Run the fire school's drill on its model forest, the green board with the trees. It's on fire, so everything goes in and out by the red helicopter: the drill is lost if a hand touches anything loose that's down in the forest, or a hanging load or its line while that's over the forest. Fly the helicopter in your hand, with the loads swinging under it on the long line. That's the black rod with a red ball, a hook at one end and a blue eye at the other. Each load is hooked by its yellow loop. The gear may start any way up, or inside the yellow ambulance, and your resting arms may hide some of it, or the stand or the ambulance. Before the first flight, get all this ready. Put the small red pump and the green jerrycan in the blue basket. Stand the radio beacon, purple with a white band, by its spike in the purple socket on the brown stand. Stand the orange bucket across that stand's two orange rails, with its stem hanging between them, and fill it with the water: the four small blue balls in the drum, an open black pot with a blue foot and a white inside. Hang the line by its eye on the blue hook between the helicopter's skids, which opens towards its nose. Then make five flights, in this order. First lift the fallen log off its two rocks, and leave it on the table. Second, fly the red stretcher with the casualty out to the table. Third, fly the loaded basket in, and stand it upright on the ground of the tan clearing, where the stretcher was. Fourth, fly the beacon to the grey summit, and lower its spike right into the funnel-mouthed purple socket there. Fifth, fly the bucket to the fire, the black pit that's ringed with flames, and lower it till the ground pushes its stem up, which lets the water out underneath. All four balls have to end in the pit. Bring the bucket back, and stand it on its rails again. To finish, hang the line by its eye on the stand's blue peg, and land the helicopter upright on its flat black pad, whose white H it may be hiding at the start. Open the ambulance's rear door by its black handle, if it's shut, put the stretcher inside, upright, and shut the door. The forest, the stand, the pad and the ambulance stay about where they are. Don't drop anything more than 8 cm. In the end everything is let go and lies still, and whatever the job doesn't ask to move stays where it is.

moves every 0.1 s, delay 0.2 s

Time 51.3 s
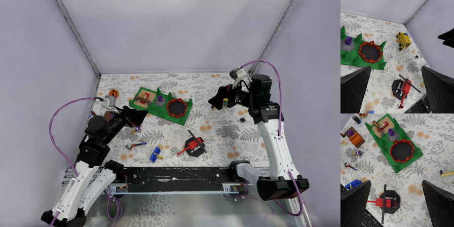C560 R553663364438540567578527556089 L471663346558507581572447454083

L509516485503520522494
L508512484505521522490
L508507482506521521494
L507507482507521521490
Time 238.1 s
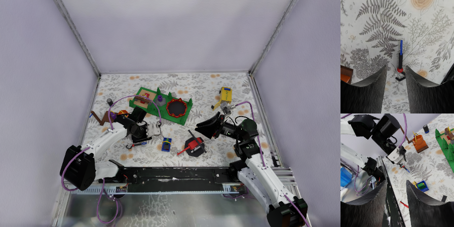C560 R531674334407489535525549583034 L459729338529595511514507401031

R505483494513493506500 L496507492497502503500
R504485495511494505500 L496507493497501502500
R504487496510495504500 L496505494
R505490497509496504500 L497502496
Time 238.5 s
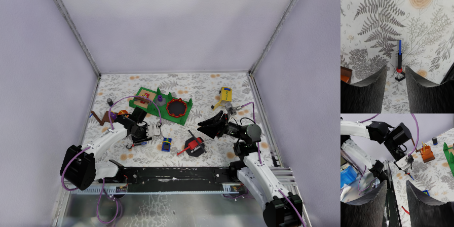C560 R532670332406479527516543589034 L459730337528596509513506401031

R504494499507497503500 L498501497
R503496500505498502500 L498500498
R502497500504498500500 L498500497
R502499501503499500500 L498500498
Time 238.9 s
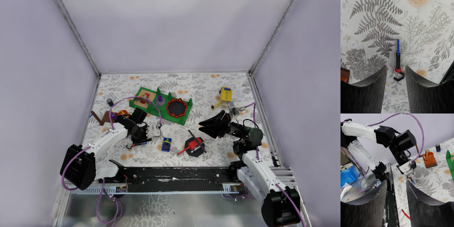C560 R533668331406474523511539591034 L459731336527596509513505401031

R502501502 L498500497
R501502504 L498500497
R501503505 L498500497
R501504505 L498500498
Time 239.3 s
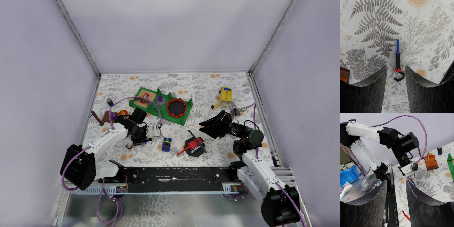C560 R533667330406472521510536593034 L459731336527596509513505401031

R501504505 L498500498
R501504505 L499500497
R501504505 L499500497
R501504505 L499500497
R501504505 L498500498
R501502503 L498500497
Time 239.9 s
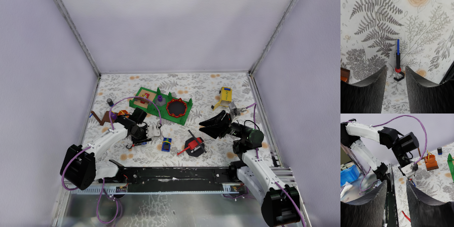C560 R533667330406473521510537592034 L459731336527596509513505401031

L498500497
L499500497
L499500497
L498500497
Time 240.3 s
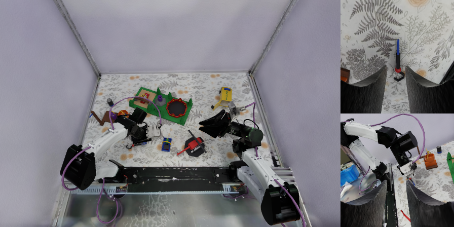C560 R533668331406473521510537592034 L459731336527596509513505401031

L498500498
L498500498
L499500497
L499500497
L499500497
L498500498
L498500498
L499504497
L501507497
L503513498
L506517501499500499500
L506514502
L507513504
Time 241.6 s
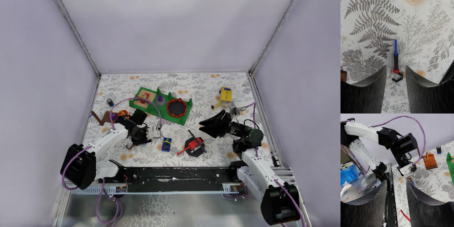C560 R533667331406473521510537592034 L459734335526596506512503401031

L508511504
L508510504
L507510503
L507508504
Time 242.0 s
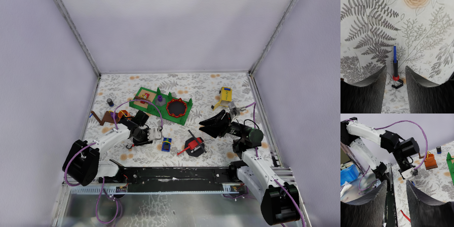C560 R533667331406473521510537592034 L460738335526596506511503401031

L507508504
L506508503
L505508502
L505507502
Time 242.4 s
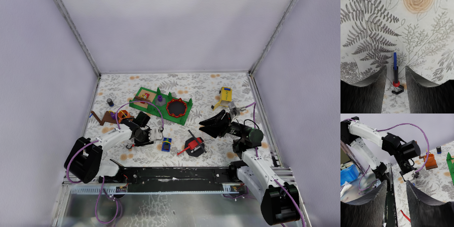C560 R533667331406473521510537592034 L461741336527596506511503401031

L504505502
L504502502
L503501502
L502500501
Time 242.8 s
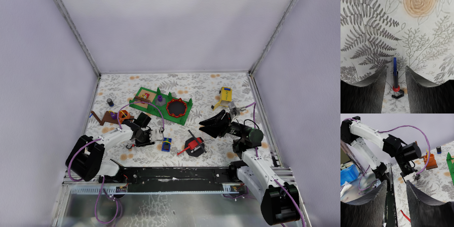C560 R533667331406473521510537592034 L461743336527596506511504401031

hold
hold
hold
L501500500500499500470
L501500500500499500470
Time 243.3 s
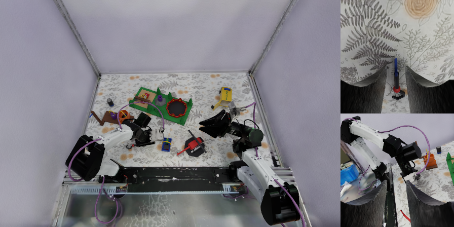C560 R533667331406473521510537592034 L462743336527596507511504401031

L501500500500499500482
hold
hold
hold
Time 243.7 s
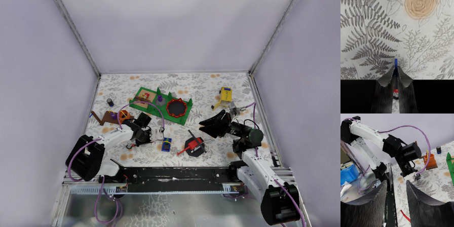C560 R533667331406473521510537592034 L462743336527596507512504401004

hold
hold
hold
hold
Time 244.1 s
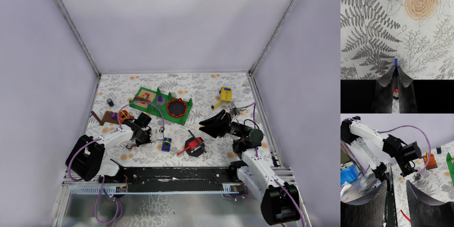C560 R533667331406473521510537592034 L462743336527596507512504401004

L500497501
L500494501
L502485501500500499497
L503476501500500498497
L510463501499500493497
L517451504499500488497
L527443503497500481497
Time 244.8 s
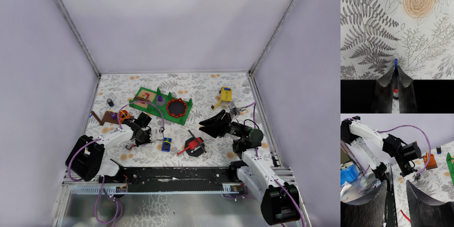C560 R533667331406473521510537592034 L462740336527596506512503401004

L532442499494500476497
L535442496491500473497
L537442494490501472497
L539440494490501470497
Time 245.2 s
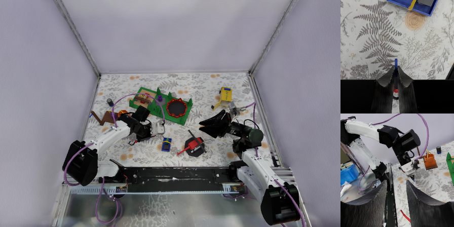C560 R533667331406473521510537592034 L470727338543590506513500401004

L540438494491501469497
L540437494491501469497
L540435494491501468497
L540432495492501468497
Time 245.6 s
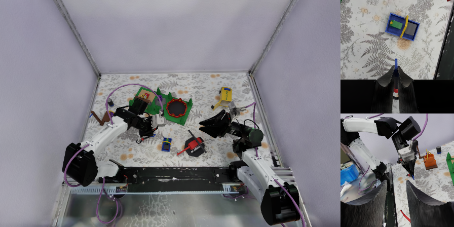C560 R533667331406473521510537592034 L480714338563577500512489401004

L540430497493501467497
L541427499494501466497
L541424501496502465497
L541422501497502465497
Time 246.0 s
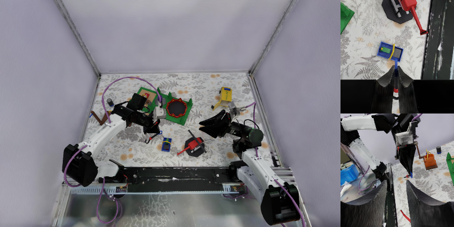C560 R533667331406473521510537592034 L491701337580560494511477403004

L541420500497503465497
L530434499500503472497
L529436496499504473497
L528439495498504473497
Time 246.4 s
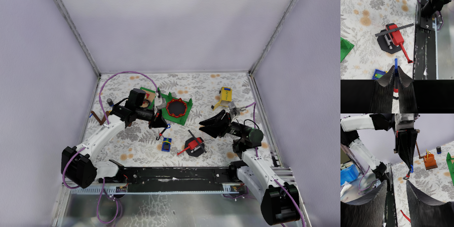C560 R533667331406473521510537592034 L502686339593535495507469405004

L532437495497504471497
L533433495497503469497
L531432496498503470497
L528435498499502472497
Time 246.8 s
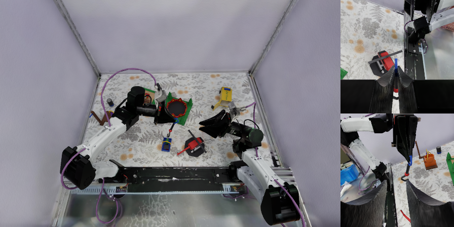C560 R533667331406473521510537592034 L511673339599513494499463407004

L520447500499500477497
L513457501500499482497
L505468501502498487497
L502478502502498491497
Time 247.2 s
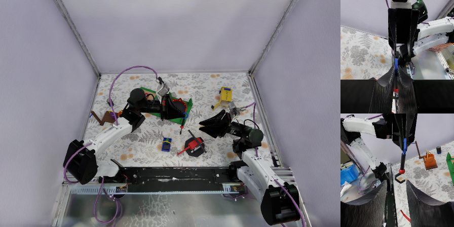C560 R533667331406473521510537592034 L519660338599492490488461409004

L500485502503498494497
L500489503503498496497
L500492503502498497497
L500493503502498497497
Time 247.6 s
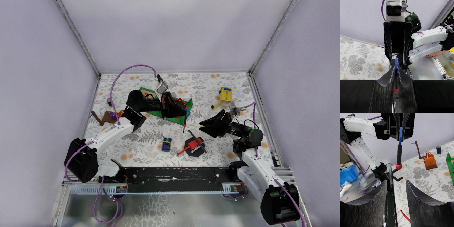C560 R533667331406473521510537592034 L520656338599487490486461409004

L500493503502498497497
L500493503503497497497
L500493503503497497497
L500493503503497498497
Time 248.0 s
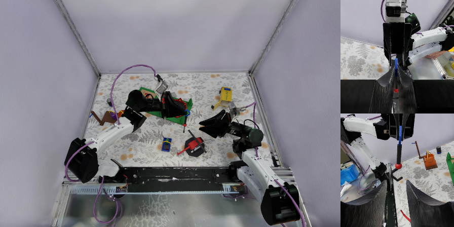C560 R533667331406473521510537592034 L520656338599487490486461409004

L500494503502498498497
L499494502502498498497
L499494502502498498497
L499494503503498498497
L500494502503498498497
L500494503503498498497
L499494502502498498497
L499494503502498498497
L499494502502498498497
L500494503503498498497
L499494503503498498497
L499494503503498498497
L499494502502498498497
L499494502502498498497
L499494502502498498497
L499491504503498498497
L499489504503498498497
L499489504503498498497
L499489504502498498497
L499489503502498498497
L499489503502498498497
L500489503503498498497
L499489503503498498497
L499489503503498498497
L499489503502498498497
L499489503502498498497
L499489503502498498497
L499489503503498498497
L499489503503498498497
L500489502503499498497
L500490502502499498497
L500489502502499498497
L500490502502499498497
L500490502503499498497
L500490502503499498497
L500490502503499498497
L500489502502499498497
L500489502502499498497
L500490502502499498497
L500490502503499498497
L500490502502499498497
L500491502502499498497
R497500501 L500491501502499498497
R494500502 L500491501502499498497
R487500504499501502500 L500491501502499498497
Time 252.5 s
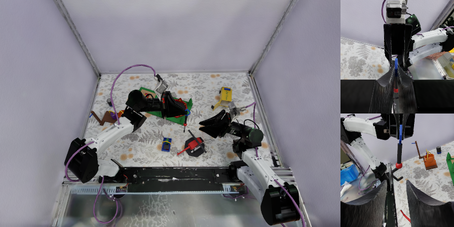C560 R533667331406473521511536593034 L520656338599486491486461409004

R480498508498502503500 L499491501503499498497
R476496511498503504500 L499491501502499498497
R476495515498505503500 L499491501502499498497
R484493516499506503500 L500491501502500498497
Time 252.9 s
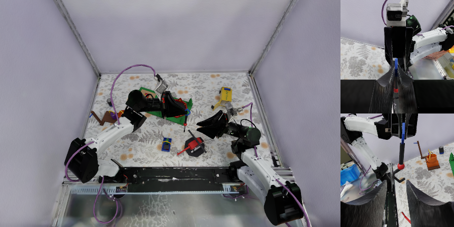C560 R529669330406473519508538592034 L520656338599486491487461409004

R486489515501506503500 L500491500503500498497
R488486513502505503500 L499491500503500498497
R487486510502503502500 L499492501503500498497
R488485508503502502500 L499492501
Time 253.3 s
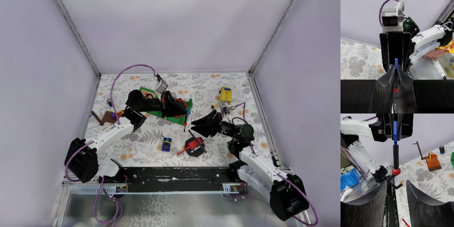C560 R524670333407472523510541590034 L520656339599486492487461409004

R489486507503503502500 L499491500503500498497
R489486506503502502500 L500492500
R490486505503502501500 L499492500
R491486505503502501500 L500492500
